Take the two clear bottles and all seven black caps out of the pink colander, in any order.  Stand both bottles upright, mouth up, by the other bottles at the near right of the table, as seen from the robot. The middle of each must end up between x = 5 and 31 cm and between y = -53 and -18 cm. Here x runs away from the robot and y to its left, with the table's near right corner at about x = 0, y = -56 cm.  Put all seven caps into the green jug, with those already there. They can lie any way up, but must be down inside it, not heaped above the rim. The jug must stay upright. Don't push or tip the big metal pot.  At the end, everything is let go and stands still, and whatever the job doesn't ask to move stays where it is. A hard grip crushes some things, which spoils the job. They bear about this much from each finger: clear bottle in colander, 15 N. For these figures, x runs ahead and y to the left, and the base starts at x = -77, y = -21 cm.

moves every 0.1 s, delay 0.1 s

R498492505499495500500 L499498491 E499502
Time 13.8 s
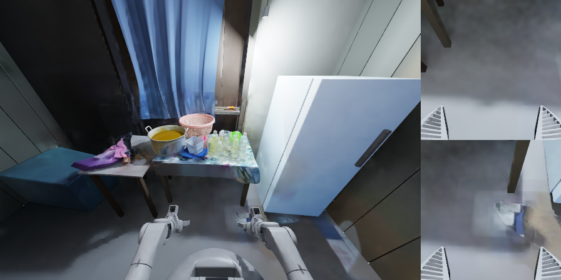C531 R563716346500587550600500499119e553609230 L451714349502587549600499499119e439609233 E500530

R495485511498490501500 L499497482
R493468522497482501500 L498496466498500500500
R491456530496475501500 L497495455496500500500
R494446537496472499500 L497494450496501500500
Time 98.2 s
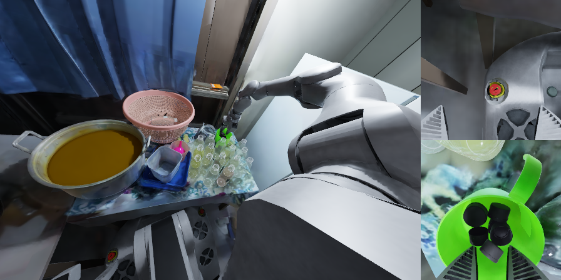C545 R564642417500597523400501499040e593518332 L439689232486594531590499545119e476559144 E470550

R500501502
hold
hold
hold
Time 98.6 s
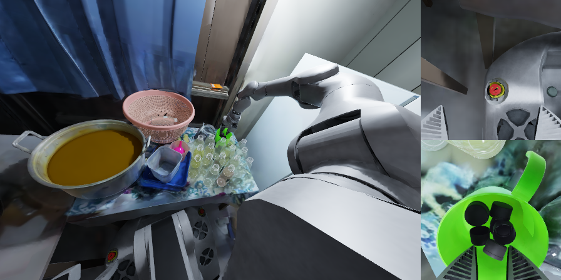C545 R565643418501597524400501499040e592518332 L439689232486594531590499545119e476559144 E470550

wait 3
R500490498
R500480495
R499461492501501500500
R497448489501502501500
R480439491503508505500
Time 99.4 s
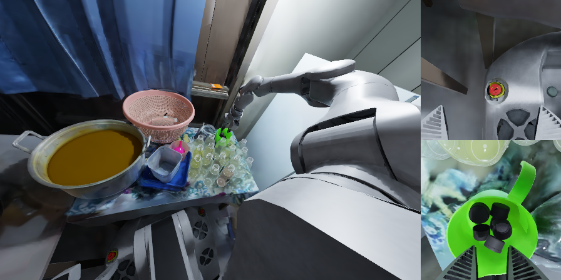C545 R564633415502597524400502499040e596514329 L439689232486594531590499545119e476559144 E470550

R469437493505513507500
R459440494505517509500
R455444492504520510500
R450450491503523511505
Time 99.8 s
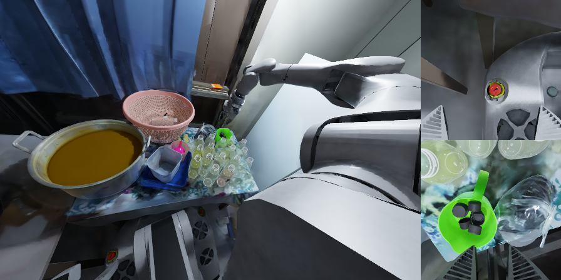C545 R552610410498596528402492518040e603509323 L439689232486594531590499545119e476559144 E470550

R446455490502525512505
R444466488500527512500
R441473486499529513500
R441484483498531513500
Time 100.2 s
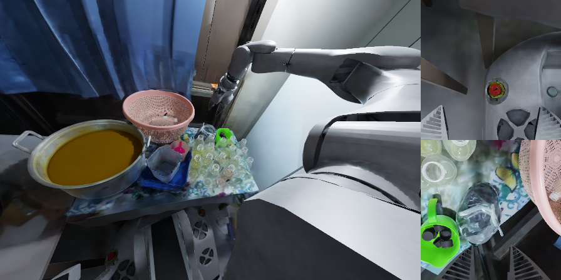C545 R528593405490595531419475552044e600505324 L439689232486594531590499545119e476559144 E470550

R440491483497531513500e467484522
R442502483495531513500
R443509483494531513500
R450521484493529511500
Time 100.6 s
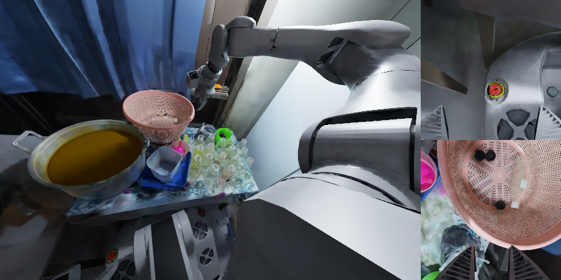C545 R500587399482593532457463582044e587500333 L439689232486594531590499545119e476559144 E470550

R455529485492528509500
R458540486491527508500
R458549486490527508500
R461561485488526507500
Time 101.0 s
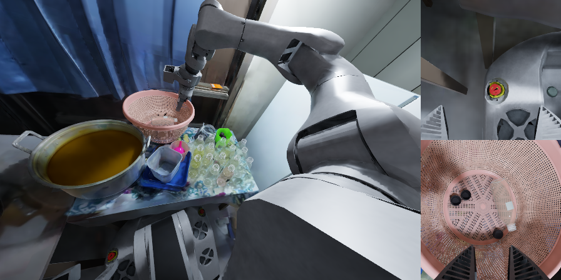C545 R477593395478592532500467594044e567511342 L439689232486594531590499545119e476559144 E470550

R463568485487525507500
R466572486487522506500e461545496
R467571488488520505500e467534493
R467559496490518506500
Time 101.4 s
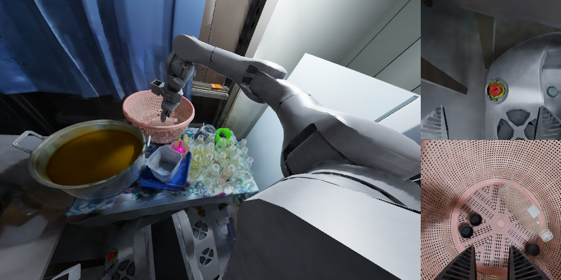C545 R461617391477594524535485592044e549531343 L439689232486594531590499545119e476559144 E470550

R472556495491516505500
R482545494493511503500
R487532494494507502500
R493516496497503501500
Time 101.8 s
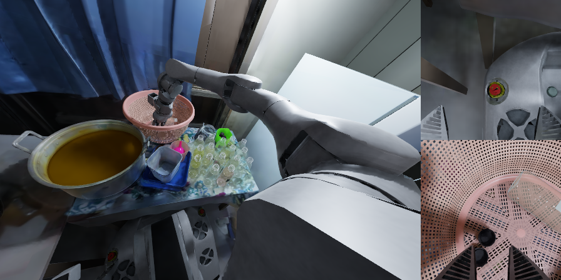C545 R451636390475595519554497584044e539541340 L439689232486594531589499545119e476559144 E470550

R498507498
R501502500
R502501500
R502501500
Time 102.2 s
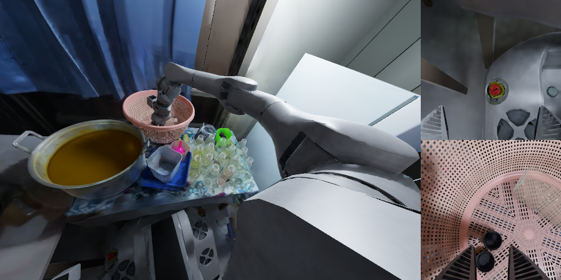C545 R449639389474595518555499583044e537543338 L439689232486594531589499545119e476559144 E470550

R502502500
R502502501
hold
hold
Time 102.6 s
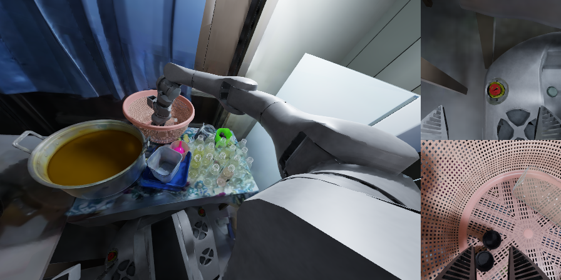C545 R450639389475595518555499583044e537543338 L439689232486594531589499545119e476559144 E470550

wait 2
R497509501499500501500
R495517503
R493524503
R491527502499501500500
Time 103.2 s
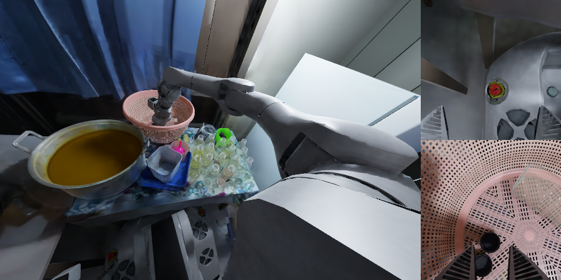C545 R449644391474595518555500583044e535544337 L439689232486594531589499545119e476559144 E470550

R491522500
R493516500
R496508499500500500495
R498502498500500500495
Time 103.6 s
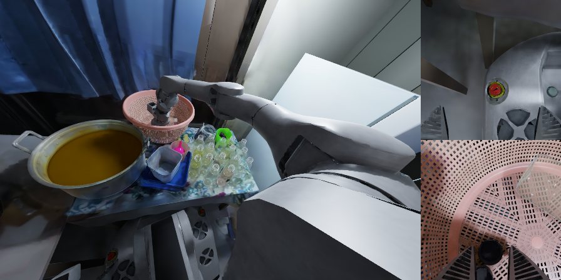C545 R447651392475595517556500583044e529547334 L439689232486594531589499545119e476559144 E470550

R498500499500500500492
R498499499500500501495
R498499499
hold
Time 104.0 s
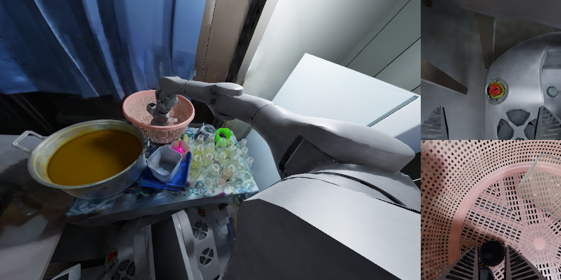C545 R447652392474595517556500583034e529548334 L439689232486594531589499545119e476559144 E470550

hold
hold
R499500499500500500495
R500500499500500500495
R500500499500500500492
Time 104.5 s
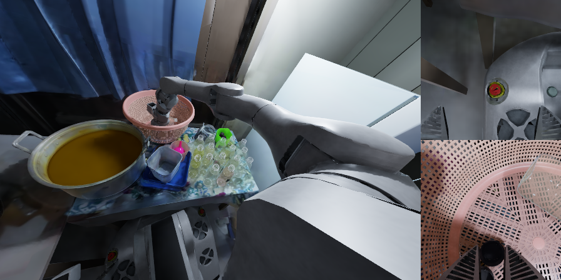C545 R447652392474595517556500583031e529548334 L439689232486594531589499545119e476559144 E470550

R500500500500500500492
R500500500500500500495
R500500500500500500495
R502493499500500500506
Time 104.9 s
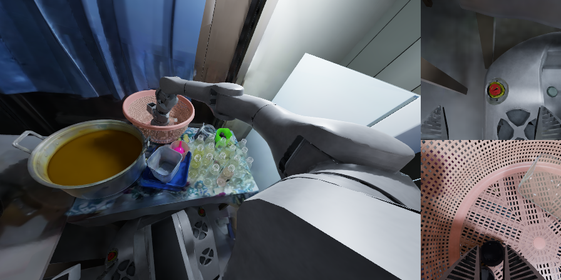C545 R446652392474595517556500583030e529547334 L439689232486594531589499545119e476559144 E470550

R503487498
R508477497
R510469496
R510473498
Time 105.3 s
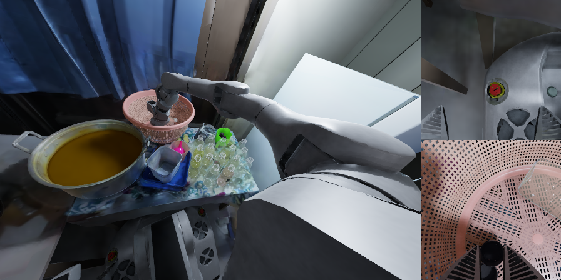C545 R447645389474595517556501583030e533546336 L439689232486594531589499545119e476559144 E470550

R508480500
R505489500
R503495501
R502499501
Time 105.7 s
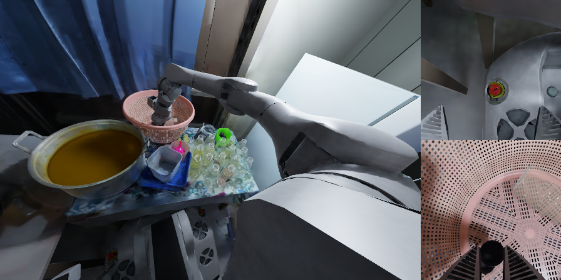C545 R450639389474595517556500583030e537543338 L439689232486594531589499545119e476559144 E470550

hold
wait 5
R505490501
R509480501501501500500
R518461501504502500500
